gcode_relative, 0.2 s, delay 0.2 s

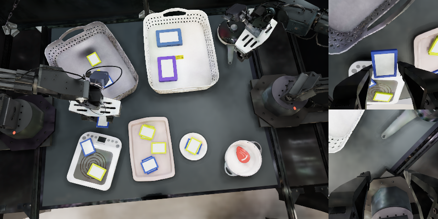R 140 -331 142, -1 0 -100, 63 -78 0, 52. L -36 173 93, -5 3 -100, -17 -99 -2, 40. Camera -232 -28 833, 28 -1 -96, -8 -100 -1

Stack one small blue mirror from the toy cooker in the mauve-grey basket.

T1 G91 G1 X0.0 Y0.0 Z0.0 A0.0 B0.0 C0.0 S52.6
T2 G91 G1 X46.1 Y0.8 Z-9.5 A0.0 B-0.5 C8.8 S34.5
